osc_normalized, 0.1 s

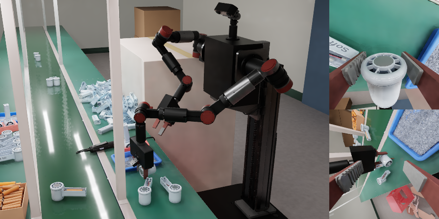R 410 59 202, 65 36 -67, -51 -44 -74, 69. L 527 176 53, -6 -16 -99, 20 -97 14, 56. Camera 943 1615 903, -32 -88 -34, -94 34 0

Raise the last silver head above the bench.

[0.000, 0.000, 0.000, 0.000, 0.000, 0.000, -1.00, -0.096, -0.049, -0.012, -0.107, 0.153, 0.188, 0.58]
